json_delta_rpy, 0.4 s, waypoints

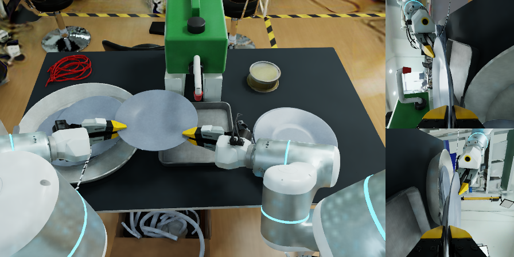R 630 34 109, 34 91 -24, 13 20 97, 3. L 655 221 111, 41 -86 -31, -12 29 -95, 4. Camera 57 38 845, 63 -2 -78, -2 -100 1

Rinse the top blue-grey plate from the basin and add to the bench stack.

{"right": {"position": {"x": 2.8, "y": -29.8, "z": 0.0}, "rotation": {"roll": 0.0, "pitch": -0.1, "yaw": 0.0}, "grip": 0.00}, "left": {"position": {"x": -2.5, "y": -29.4, "z": -0.4}, "rotation": {"roll": 0.0, "pitch": 0.5, "yaw": 0.5}, "grip": 0.00}}
